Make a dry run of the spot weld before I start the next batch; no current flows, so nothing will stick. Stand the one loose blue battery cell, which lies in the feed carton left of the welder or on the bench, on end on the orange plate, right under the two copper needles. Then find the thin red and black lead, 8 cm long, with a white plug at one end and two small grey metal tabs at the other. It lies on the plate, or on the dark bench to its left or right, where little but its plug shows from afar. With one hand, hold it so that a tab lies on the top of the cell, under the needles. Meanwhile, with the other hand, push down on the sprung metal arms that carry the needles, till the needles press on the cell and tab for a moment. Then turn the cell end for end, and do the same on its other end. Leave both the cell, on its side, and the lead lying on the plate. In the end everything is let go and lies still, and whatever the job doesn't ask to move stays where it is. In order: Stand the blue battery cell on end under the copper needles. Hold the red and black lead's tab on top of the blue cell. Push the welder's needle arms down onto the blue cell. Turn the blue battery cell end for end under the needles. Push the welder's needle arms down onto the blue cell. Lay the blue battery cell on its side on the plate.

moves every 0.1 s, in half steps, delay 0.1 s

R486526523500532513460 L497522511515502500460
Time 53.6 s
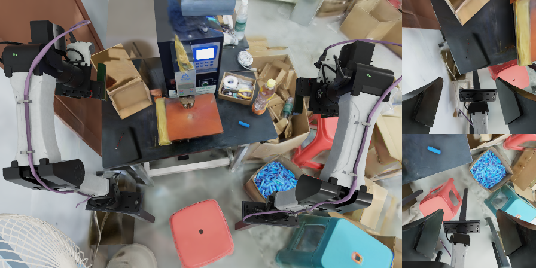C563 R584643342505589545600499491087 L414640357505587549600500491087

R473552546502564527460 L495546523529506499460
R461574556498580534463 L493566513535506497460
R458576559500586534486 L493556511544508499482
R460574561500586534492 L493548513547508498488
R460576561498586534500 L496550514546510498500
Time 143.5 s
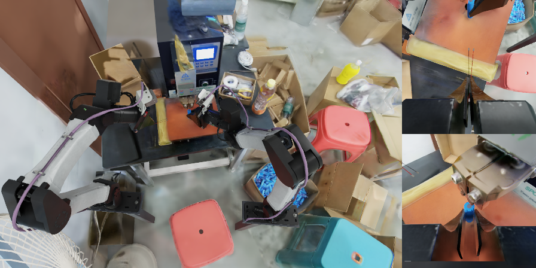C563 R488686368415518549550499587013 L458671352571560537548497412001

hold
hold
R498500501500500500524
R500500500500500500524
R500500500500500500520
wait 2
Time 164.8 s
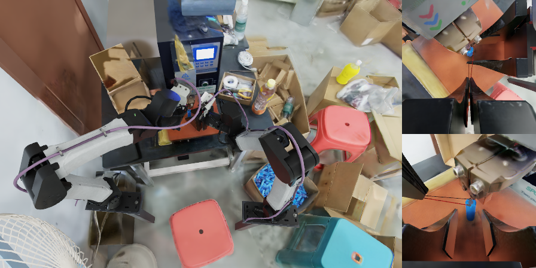C563 R488687368414512549550499587029 L484672357540561569587500450001

R500500500500500500481
R500500500500500500488
R500502500500500500488
R500502500500500500488
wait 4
R499498498 L491500486
R499494498 L479502473497498503499
R513494489 L469490449498500501499
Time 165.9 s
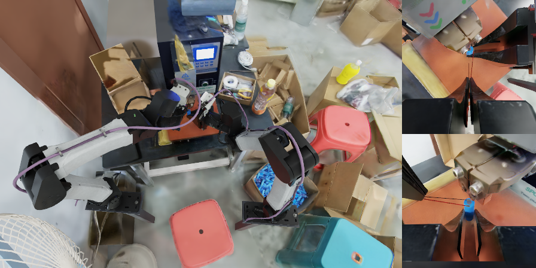C563 R488686368414512550550499587013 L483672357540561569587500450001

R525492480500496500490 L466478431500500500499
R554488464495498497490 L475490441500512500499
R576482449490500495490 L491506463501524502499
R589494449461518483490 L497528484498528507499
R584512455435532472490 L504534492498532507499
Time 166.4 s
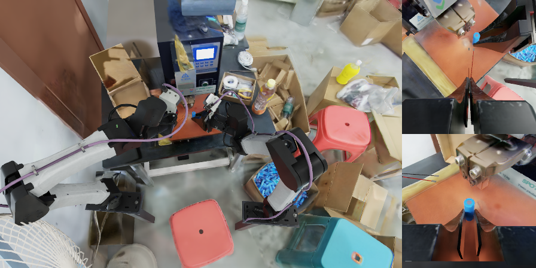C563 R494685364415514551552500586013 L479667349547556568583497445001

R570522457420540466490 L508520498501534504499
R568526462415546464490 L512510498504536499499
R566522463417546463490 L514504498507536496499
R563520455419546463490 L513506496507536496499
R560518452419544463490 L514506498507536496499
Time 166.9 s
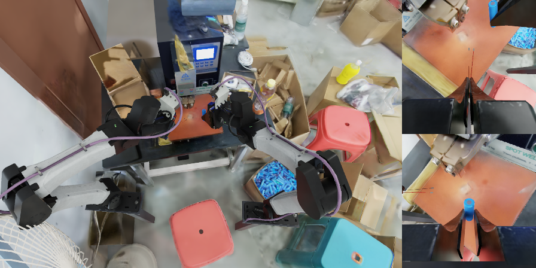C563 R504679362432544558571520568013 L478672349556558559573498432001

R559516448421544462490 L516506497507536496499
R555524449419544463490 L516506497507536496499
R554540445414544460490 L516508497507536496499
R553546441412544461490 L513510502505530496499
R550542440414544460490 L511514507503524497499
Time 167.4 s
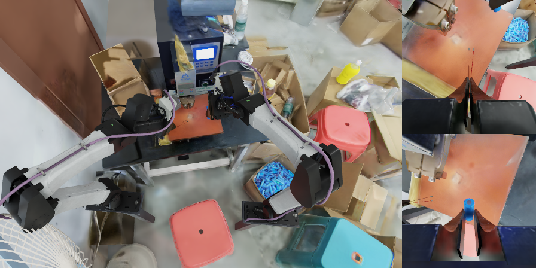C563 R508675361455575549588528538013 L478674349567555550561498421001

R548538439416546459490 L515520508502518499499
R547536437416546459490 L517528507500514500499
R545540438418544461490 L521532506498510501499
R545540436418544461490 L521532506498506501499
R543538443428538464490 L521530508
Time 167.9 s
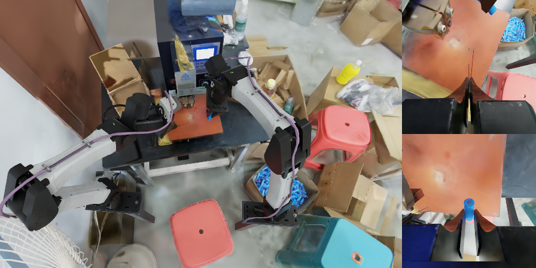C563 R509679362479595523598521503013 L479676351571552547555499417001

R540532448437534467490 L521532508
R538522446450524474490 L521532508
R539512450459518477490 L521534508
R538506454467514481490 L518532503497504503499
R536506461472512484490 L515532500497504503499
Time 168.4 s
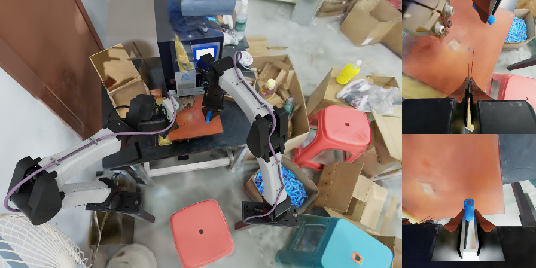C563 R508684362490599504598510485013 L480680353572552547555499417001

R533516466474508485490 L512530498497504503499
R532524469477506488490 L511530496
R533526466479504488490 L511530496497504503499
R533526465479504488490 L509530495497504503499
R533524465479504488490 L509532495495504504499
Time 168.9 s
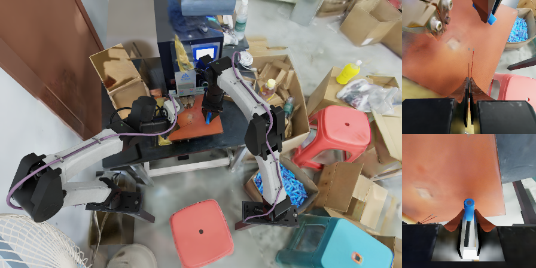C563 R508687362492600501598508482013 L481683353572552547555499417001

R532518467482504489490 L508534493495504504499
R532516467482504489490 L509530495495504504499
R533516466482504489490 L509524495495504504499
R532510467482504491490 L509518495497504503499
R532508467484502490490 L509516495497504503499
